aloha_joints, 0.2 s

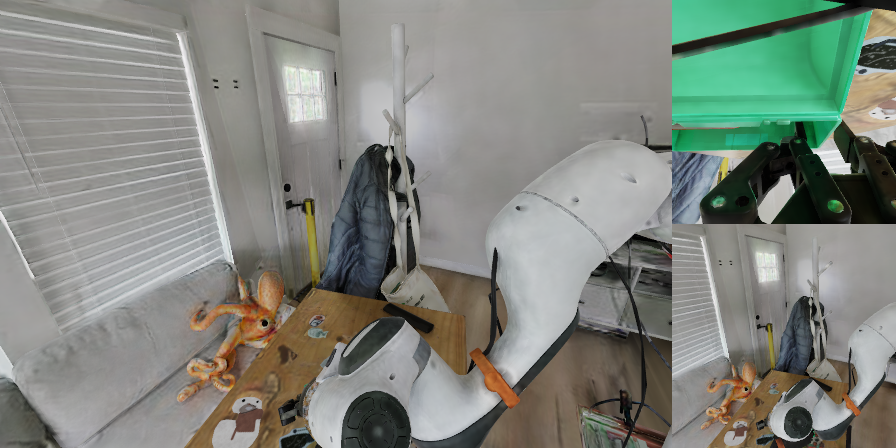R joints -23 12 52 -124 -75 129 115, 604 179 54, 58 -39 -71, 56 83 1, 32. Camera 323 489 578, 49 -79 -36, -86 -51 -6
[-0.393, 0.217, 0.905, -2.171, -1.317, 2.250, 2.014, 0.36]

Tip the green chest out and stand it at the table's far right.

[-0.367, 0.216, 0.884, -2.176, -1.323, 2.251, 2.016, 0.00]
